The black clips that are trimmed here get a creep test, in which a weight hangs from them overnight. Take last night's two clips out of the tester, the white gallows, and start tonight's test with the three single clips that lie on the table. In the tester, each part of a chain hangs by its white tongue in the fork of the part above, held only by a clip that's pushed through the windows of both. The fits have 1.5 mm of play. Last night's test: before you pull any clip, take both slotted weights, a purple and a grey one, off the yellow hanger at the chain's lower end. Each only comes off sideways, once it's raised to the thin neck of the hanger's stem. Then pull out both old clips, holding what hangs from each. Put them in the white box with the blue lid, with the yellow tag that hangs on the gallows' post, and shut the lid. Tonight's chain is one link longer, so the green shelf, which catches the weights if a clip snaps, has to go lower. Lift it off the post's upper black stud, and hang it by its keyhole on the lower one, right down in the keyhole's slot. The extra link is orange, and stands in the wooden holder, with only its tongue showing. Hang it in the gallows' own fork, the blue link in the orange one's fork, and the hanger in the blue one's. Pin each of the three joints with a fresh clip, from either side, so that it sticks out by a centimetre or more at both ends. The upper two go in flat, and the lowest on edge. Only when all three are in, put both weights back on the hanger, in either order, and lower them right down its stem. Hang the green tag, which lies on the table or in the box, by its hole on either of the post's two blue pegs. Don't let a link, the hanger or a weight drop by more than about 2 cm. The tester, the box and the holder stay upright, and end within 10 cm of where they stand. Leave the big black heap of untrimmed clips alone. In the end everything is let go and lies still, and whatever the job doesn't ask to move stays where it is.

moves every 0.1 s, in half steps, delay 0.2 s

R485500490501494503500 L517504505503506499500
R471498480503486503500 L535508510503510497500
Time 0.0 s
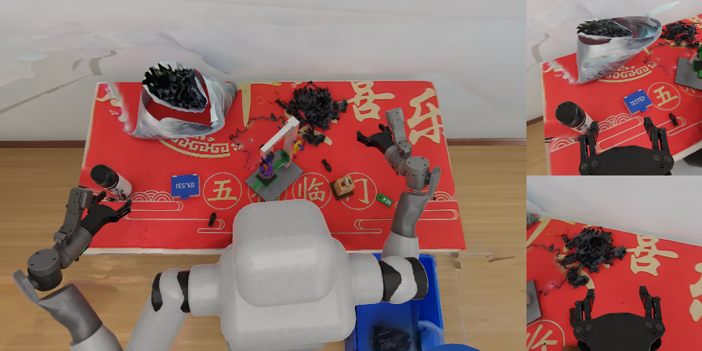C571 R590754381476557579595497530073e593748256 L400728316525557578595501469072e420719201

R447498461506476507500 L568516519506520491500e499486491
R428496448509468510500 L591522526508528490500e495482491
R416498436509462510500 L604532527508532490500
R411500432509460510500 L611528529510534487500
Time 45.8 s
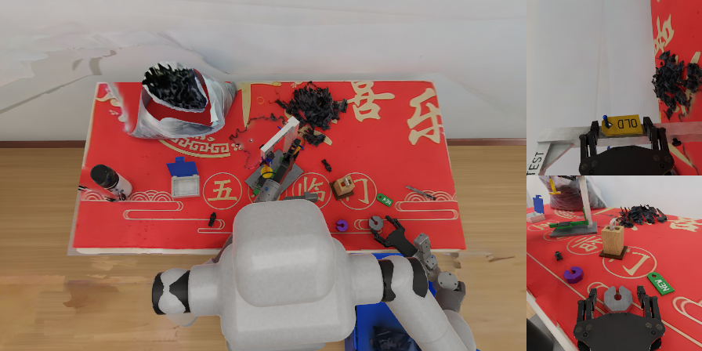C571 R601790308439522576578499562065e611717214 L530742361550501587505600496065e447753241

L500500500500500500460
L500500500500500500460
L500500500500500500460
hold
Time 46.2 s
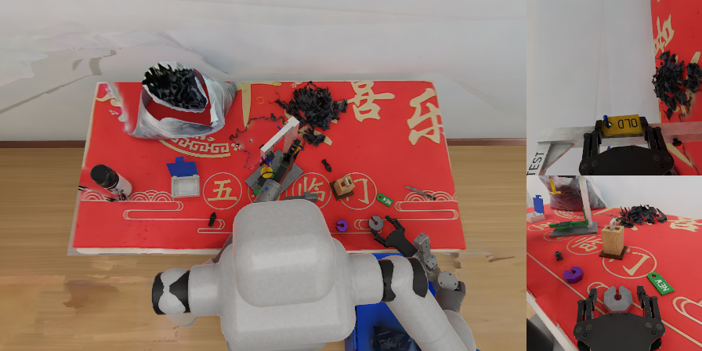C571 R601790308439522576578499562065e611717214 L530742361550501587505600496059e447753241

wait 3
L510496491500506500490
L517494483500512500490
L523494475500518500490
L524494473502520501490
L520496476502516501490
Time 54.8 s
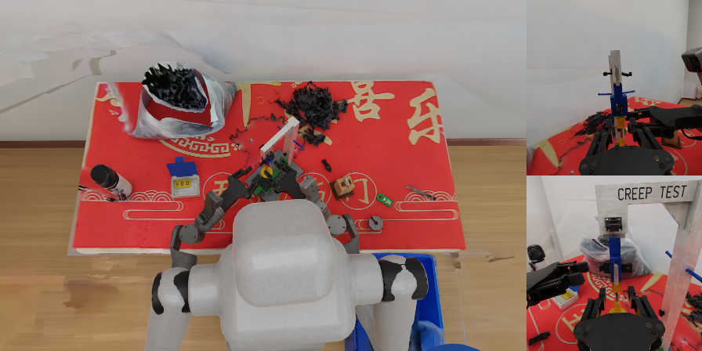C571 R505745346430500572572499570036e582741223 L497737338571481568569500428027e436740214

R489502506 L528496526
R496502500 L519496516
L507500509
L503500503
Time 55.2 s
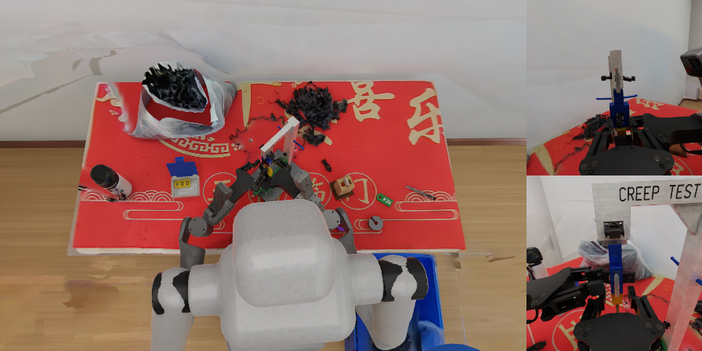C571 R502744349430499572572499570036e583744228 L503736343571482568569499428026e438744218

hold
hold
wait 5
R500500500500498500464 L500500500500500500474
R500500500500498500464 L500500500500500500474
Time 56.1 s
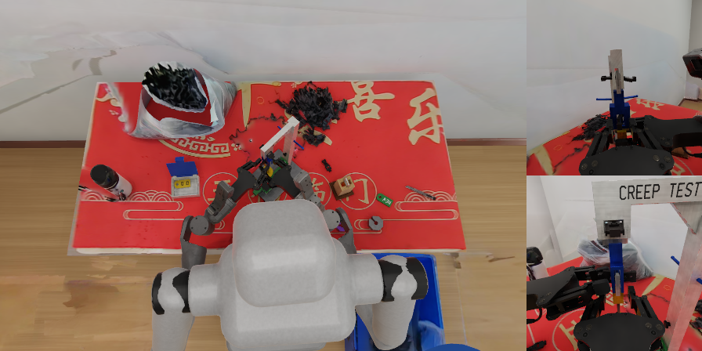C571 R502745349430499572572499570036e583744228 L504736344571482569570499428026e439744219

R501500503501500498478 L500500500500500500486
R501500503501500498486 L500500500500500500492
R502500501500500500486 L500500500500500500492
R500500500500500500486 L500500500500500500491
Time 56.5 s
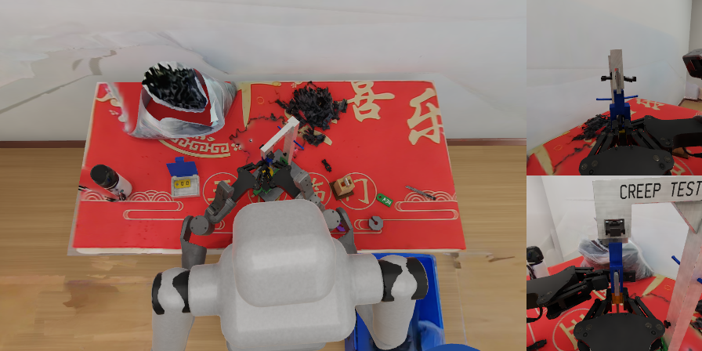C571 R502745349430499571571499570015e583744228 L504736344570482569570499428010e439744219

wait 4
R500498500
L500498500
L492498493
L484498485
L480500479
Re513500505 L478500478
Re515500506 L478500478
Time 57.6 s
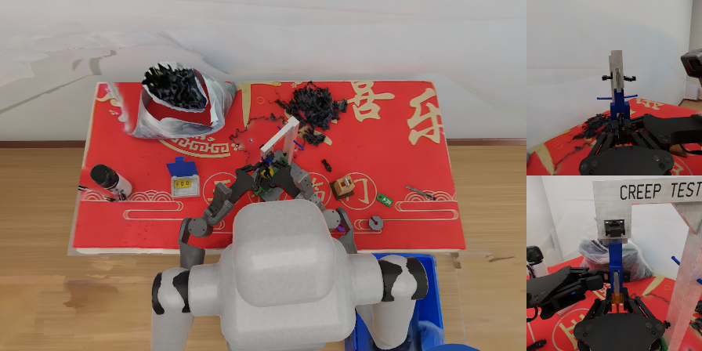C571 R502745349430500571571499570015e583744229 L502736342570482569570499428010e438743217

L479500477
L482500480
L487500484
L493500491
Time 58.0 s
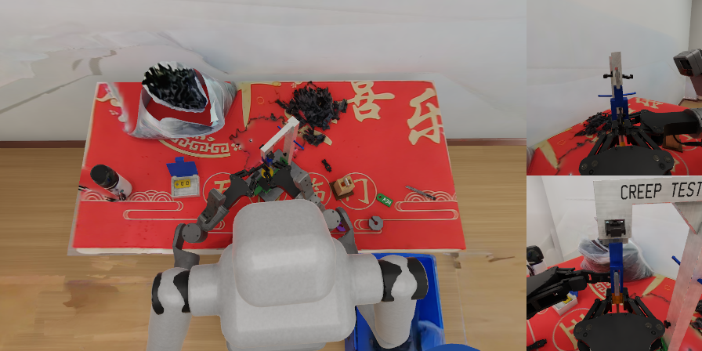C571 R502745349430500571571499570015e585744229 L498736338570482569570499428010e436740213

L497500497
hold
hold
hold
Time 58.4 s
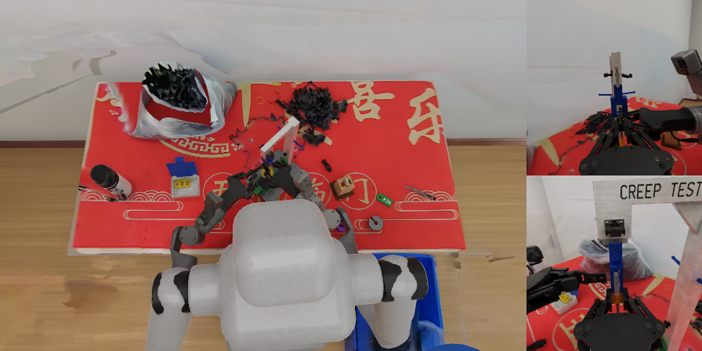C571 R502745349430500571571499570015e585744229 L496736337570482569570499428010e435738212

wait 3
R500516500 L486512503497494501491
R500534500 L470522505492490503491
R500550500 L442544509484480507491
R498554499498496499490 L421560514481474510491
R492550477498484499490 L409572513478470511491
R485542457501472498490 L402576512478466511491
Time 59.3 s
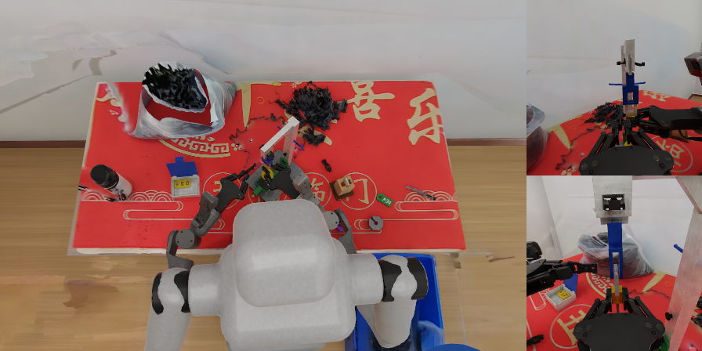C571 R502752349429500571571499571016e585744230 L488742339564489576576497436010e436736209

R478540426501460498490 L401578510477466510491
R470538404500454500490 L402578508477468510491
R468542392500450500490 L400576507477468510491
R469546389498448499490 L398576507477466510491e528502494
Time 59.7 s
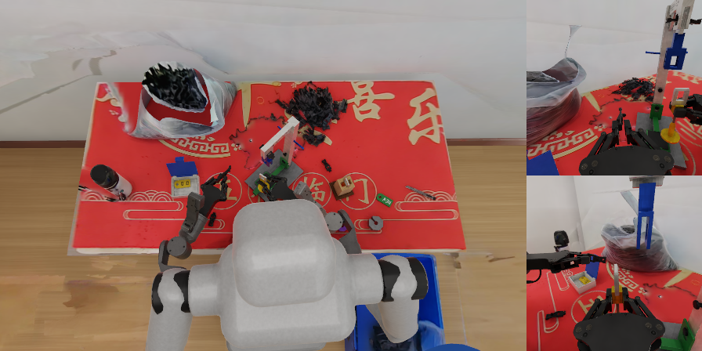C571 R498760337415499552552499585016e591744233 L469757341545506589589495455010e438733204

R471544389499448497490 L399574505478466511491e530508499
R471538389501448498490 L399572505479466509491
R476540409500454500490 L419562504482472508491
R481544430500460500490 L438554503484478507491
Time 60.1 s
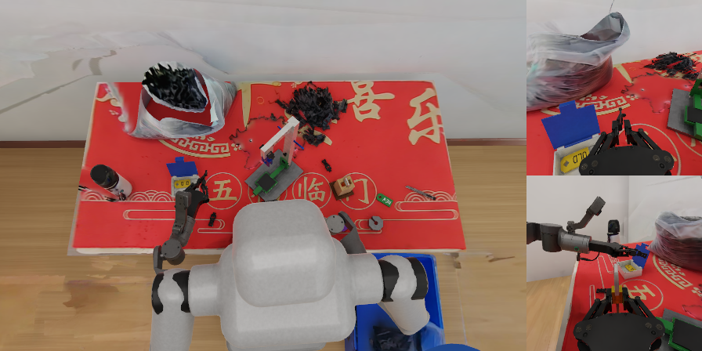C571 R491768313401500517517500599016e598743239 L448772343522523595598497478010e442733203

R490540466500478500490 L464540503490486503491
R496532494500494500490 L480528501493492501491
R497524501 L492516499496496500491
R498516499 L496508499
